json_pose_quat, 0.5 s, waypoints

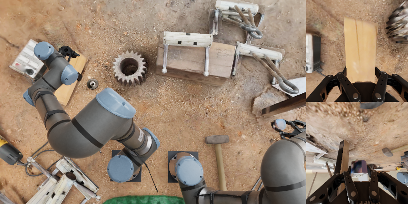R 217 -623 155, 56 59 -57, -72 69 0, 56. L 459 455 133, -1 0 -100, -33 -94 1, 85. Camera 80 -1 1235, 22 1 -98, 2 -100 -1
{"right": {"position": [0.217, -0.623, 0.155], "rotation": [0.424, -0.349, 0.816, 0.183], "gripper": 0.056}, "left": {"position": [0.459, 0.455, 0.133], "rotation": [0.002, 0.986, -0.167, -0.007], "gripper": 0.085}}

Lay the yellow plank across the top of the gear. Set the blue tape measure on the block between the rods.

{"right": {"position": [0.293, -0.406, 0.221], "rotation": [0.440, -0.266, 0.846, 0.139], "gripper": 0.032}, "left": {"position": [0.497, 0.324, 0.151], "rotation": [0.001, 0.986, -0.167, -0.006], "gripper": 0.065}}
